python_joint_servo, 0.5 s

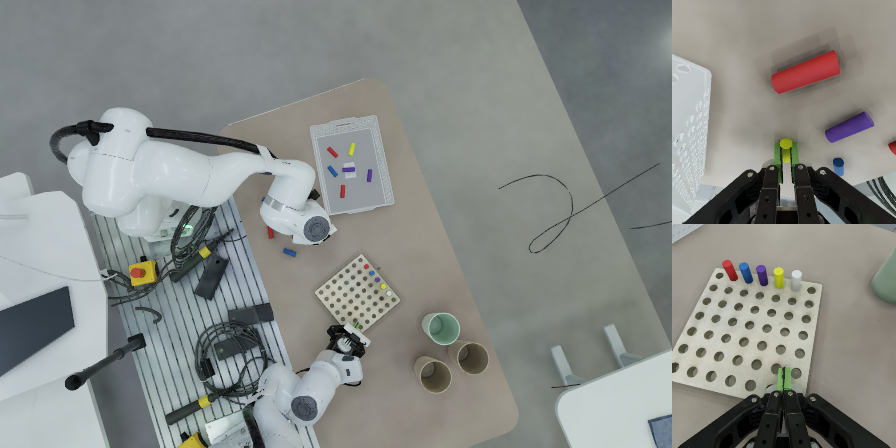R joints 17 1 16 -166 2 205 0, 420 -152 30, 55 34 -76, 53 -85 0, 0. L joints -20 1 -9 -139 24 121 25, 387 277 17, -7 43 -90, -94 -33 -8, 12. Camera 406 -19 1437, 5 13 -99, 94 -35 0
right.servo_j([0.296, 0.009, 0.273, -2.895, 0.030, 3.577, -0.004])
right.gripper.move(0.000)
left.servo_j([-0.352, 0.018, -0.165, -2.434, 0.420, 2.114, 0.435])
left.gripper.move(0.012)

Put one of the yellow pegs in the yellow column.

right.servo_j([0.297, 0.015, 0.273, -2.895, 0.033, 3.578, -0.007])
left.servo_j([-0.365, -0.065, -0.178, -2.460, 0.416, 2.132, 0.379])
left.gripper.move(0.000)
